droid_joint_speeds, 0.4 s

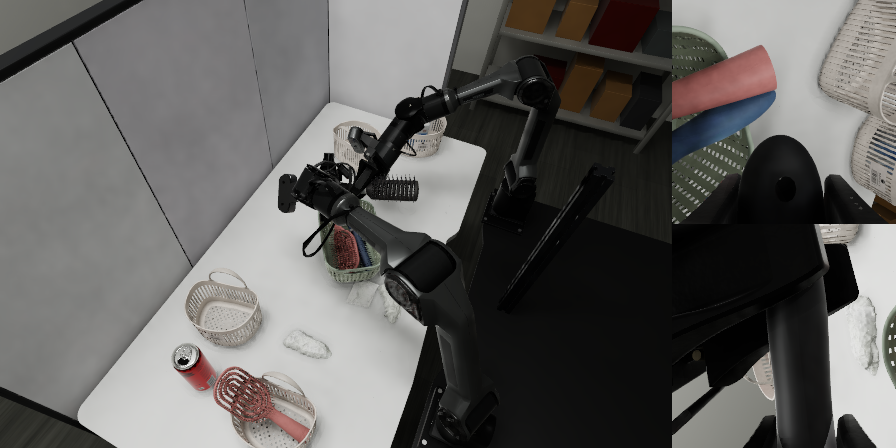R joints 23 97 -63 76 45 -15, 341 -21 233, 26 85 -45, -13 -43 -89, 18. L joints -24 115 -102 -40 58 -28, 402 -14 221, 14 -67 -73, 25 -69 68, 28. Camera 137 558 897, 25 -56 -79, -91 -41 0

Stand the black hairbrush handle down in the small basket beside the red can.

[0.01, 0.00, -0.01, -0.01, -0.01, 0.00, 1.00, 0.02, -0.01, 0.00, -0.01, 0.01, -0.03, 0.47]
